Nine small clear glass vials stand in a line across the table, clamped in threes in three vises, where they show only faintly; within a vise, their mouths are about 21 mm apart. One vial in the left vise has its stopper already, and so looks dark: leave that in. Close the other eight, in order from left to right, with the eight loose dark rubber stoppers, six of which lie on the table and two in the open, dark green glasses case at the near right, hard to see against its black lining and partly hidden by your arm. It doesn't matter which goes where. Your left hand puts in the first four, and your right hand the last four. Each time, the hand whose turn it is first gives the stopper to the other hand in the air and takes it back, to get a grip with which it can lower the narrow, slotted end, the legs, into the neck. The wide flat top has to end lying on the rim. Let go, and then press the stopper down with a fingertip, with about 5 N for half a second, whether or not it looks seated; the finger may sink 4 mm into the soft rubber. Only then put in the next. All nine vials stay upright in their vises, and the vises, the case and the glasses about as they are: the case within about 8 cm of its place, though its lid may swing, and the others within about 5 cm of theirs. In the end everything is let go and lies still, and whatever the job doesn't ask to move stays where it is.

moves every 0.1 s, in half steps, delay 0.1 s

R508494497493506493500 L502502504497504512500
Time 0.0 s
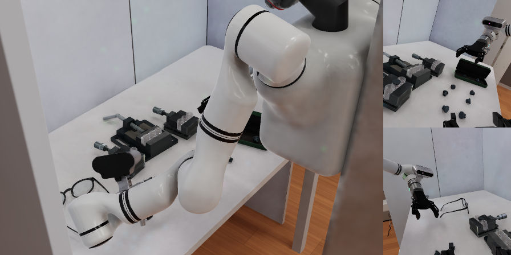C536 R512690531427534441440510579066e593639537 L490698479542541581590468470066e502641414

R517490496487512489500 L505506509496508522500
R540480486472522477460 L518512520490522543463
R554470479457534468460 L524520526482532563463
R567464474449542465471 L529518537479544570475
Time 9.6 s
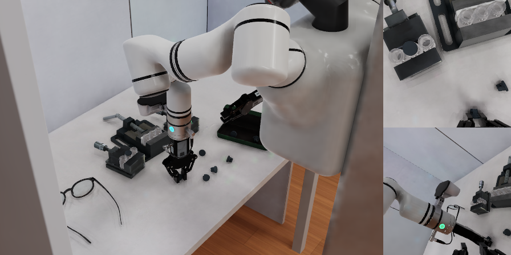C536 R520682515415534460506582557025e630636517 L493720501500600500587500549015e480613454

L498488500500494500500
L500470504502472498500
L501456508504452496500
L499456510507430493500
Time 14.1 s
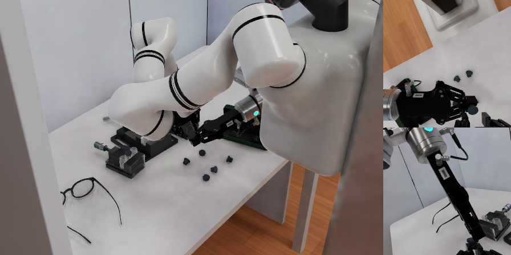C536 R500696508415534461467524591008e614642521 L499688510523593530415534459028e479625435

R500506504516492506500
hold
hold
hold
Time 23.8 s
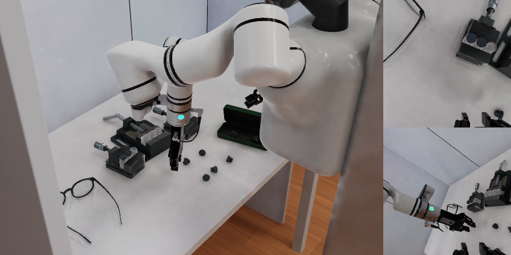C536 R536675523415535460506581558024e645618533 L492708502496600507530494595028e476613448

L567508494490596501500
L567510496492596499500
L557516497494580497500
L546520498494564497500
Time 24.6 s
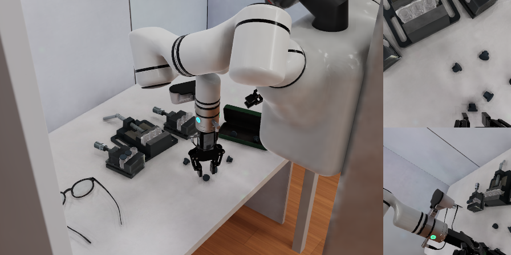C536 R536675523415535460506581558024e645618533 L510714500500600500595500530028e481611458

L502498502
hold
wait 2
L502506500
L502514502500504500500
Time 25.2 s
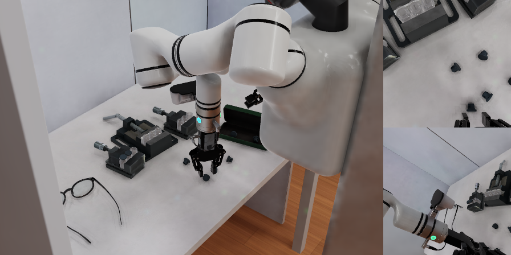C536 R536675523415535460506581558024e645618533 L510714500500600500595500530028e482612458

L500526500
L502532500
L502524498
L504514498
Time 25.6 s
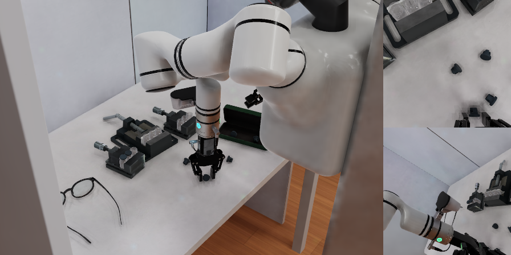C536 R536675523415535460506581558024e645618533 L510719500500600500596500528028e483614458

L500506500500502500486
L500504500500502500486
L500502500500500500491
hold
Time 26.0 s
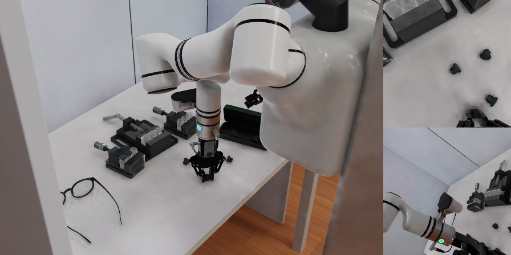C536 R536675523415535460506581558024e645618533 L510720500500600500596500528016e484614458

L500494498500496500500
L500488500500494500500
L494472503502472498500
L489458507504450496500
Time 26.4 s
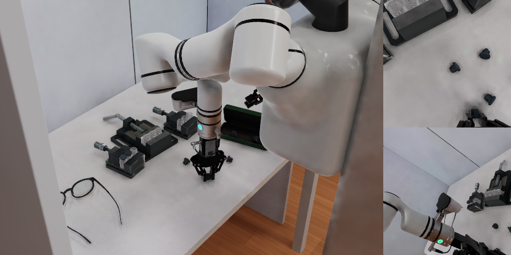C536 R536675523415535460506581558024e645618533 L511718500501600501594499534016e483614458

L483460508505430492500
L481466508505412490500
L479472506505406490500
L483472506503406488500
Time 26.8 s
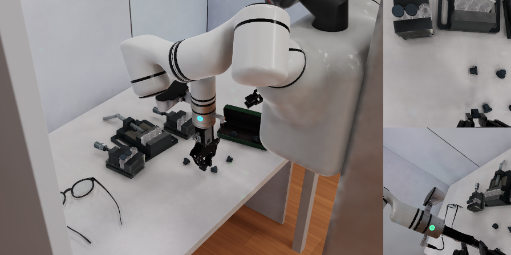C536 R536675523415535460506581558024e645618533 L509710502505600506560492579016e479614453

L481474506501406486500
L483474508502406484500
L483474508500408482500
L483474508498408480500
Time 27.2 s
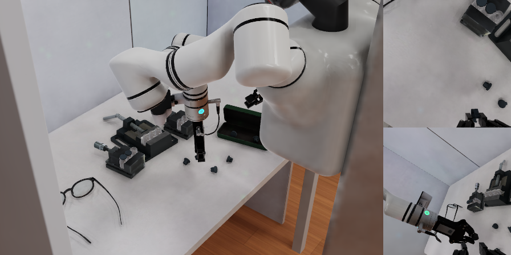C536 R536675523415535460506581558024e645618533 L506704505510599513492488599016e477616446

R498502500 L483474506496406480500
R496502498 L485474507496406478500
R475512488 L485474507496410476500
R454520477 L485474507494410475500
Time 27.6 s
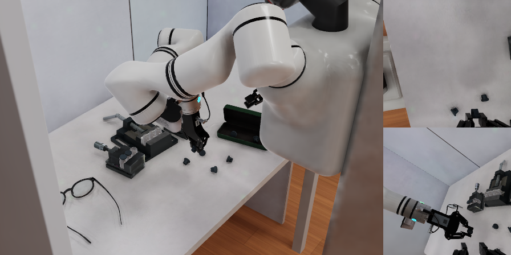C536 R535676522415535460506581558024e644619533 L504698507515597520428497569016e477620441

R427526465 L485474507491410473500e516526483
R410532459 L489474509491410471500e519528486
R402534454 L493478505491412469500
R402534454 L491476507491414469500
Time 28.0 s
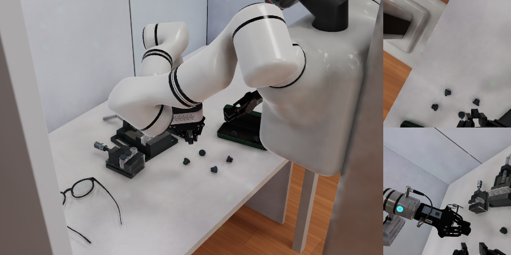C536 R520682515416535460506581558024e635626534 L500692509519595526402518506016e479624437

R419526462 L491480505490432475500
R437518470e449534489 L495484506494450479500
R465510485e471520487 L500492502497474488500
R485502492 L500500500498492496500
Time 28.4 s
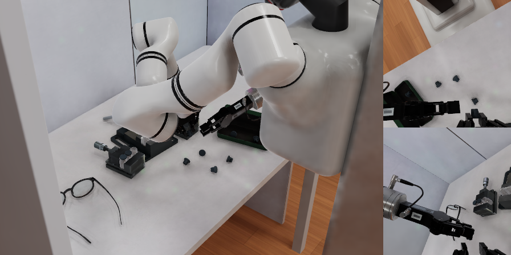C536 R506688508416535459506581558024e624634534 L499688510522593530414533462016e481627436

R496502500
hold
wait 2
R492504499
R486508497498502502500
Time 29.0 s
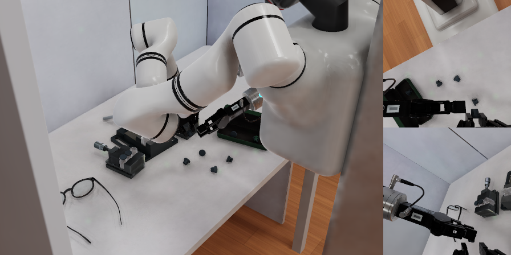C536 R505688508415535459506581558024e622636533 L499689510523593530415534460016e482627436

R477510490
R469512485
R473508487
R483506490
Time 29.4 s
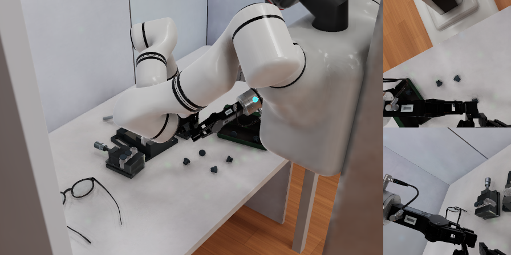C536 R500690507415534460506582557024e618638531 L499689510523593530415534460016e482627436

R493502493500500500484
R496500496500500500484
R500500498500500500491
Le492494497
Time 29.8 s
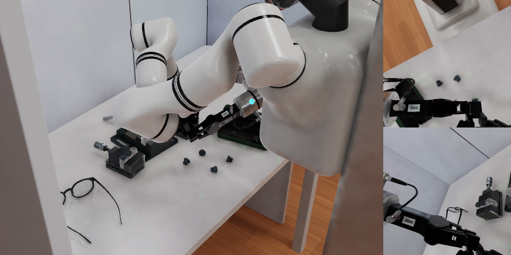C536 R498691506415534460506582557010e617639531 L499689510523593530415534460016e482627436

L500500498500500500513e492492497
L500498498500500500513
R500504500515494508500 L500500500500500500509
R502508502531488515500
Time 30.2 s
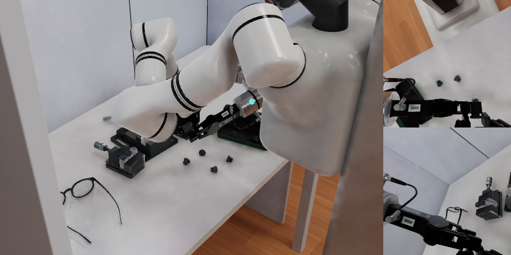C536 R498691506415534460504580560010e617639530 L499688510523593530415534460027e481626436

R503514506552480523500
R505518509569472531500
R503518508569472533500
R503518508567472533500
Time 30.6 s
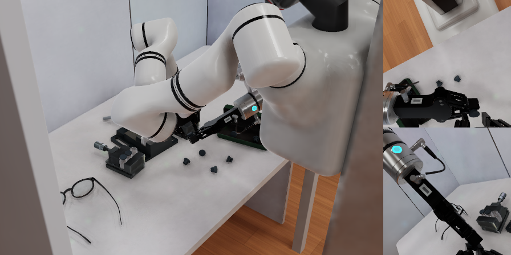C536 R499694508415534460478546586010e615640527 L499689510523593530415534460028e481626435

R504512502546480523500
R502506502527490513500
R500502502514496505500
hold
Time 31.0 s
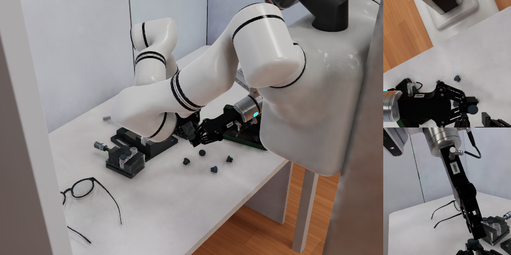C536 R500696508415534460462513592010e614641525 L499689510523593530415534460028e481626435

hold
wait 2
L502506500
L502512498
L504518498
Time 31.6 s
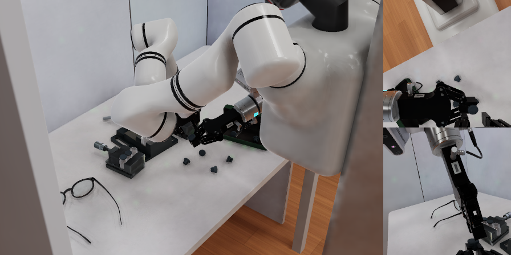C536 R500696508415534460462512592010e614641525 L499689510523593530415534460028e481626435

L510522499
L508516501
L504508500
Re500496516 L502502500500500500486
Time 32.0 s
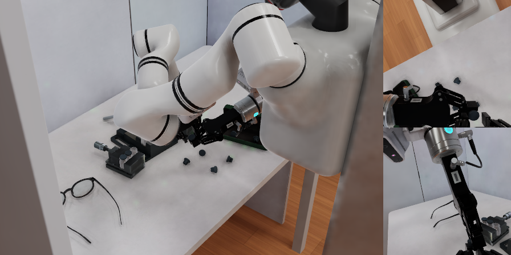C536 R500696508415534460462512592010e614641525 L500692510523593530415534460028e482628435

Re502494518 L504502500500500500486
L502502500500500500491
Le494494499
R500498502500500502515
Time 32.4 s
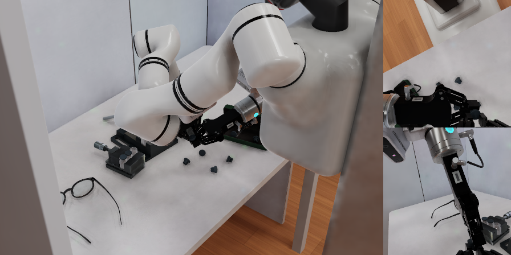C536 R500697508415535460462512592010e614641526 L501692510523592531415534460016e482628435

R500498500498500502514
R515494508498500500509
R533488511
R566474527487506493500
